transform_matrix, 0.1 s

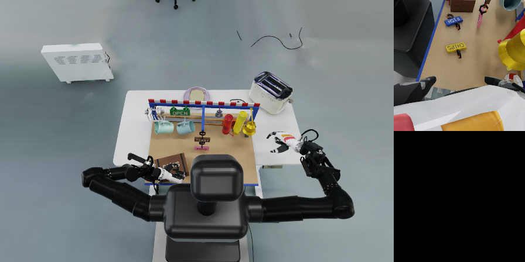R 366 -345 261, -4 71 -70, 98 17 12, 69, tips -46 103 190, -50 195 197, -51 123 149, -71 125 142, -93 128 136. L 289 152 135, 91 -19 -38, -42 -51 -75, 0, tips -1 145 166, 6 172 180, 17 140 131, 32 150 122, 53 158 115. Camera -172 33 1299, 51 1 -86, 3 -100 0
right matrix: -0.204 0.978 -0.043 0.366 0.683 0.174 0.710 -0.345 0.701 0.116 -0.703 0.261; gripper: 0.069; thumb: -0.046 0.103 0.190; index: -0.050 0.195 0.197; middle: -0.051 0.123 0.149; ring: -0.071 0.125 0.142; little: -0.093 0.128 0.136
left matrix: 0.051 -0.416 0.908 0.289 -0.839 -0.511 -0.187 0.152 0.542 -0.752 -0.375 0.135; gripper: 0.000; thumb: -0.001 0.145 0.166; index: 0.006 0.172 0.180; middle: 0.017 0.140 0.131; ring: 0.032 0.150 0.122; little: 0.053 0.158 0.115

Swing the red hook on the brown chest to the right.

right matrix: -0.204 0.978 -0.043 0.366 0.684 0.174 0.709 -0.345 0.701 0.116 -0.704 0.261; gripper: 0.076; thumb: -0.046 0.104 0.190
left matrix: 0.105 -0.476 0.873 0.267 -0.836 -0.518 -0.181 0.148 0.538 -0.711 -0.452 0.112
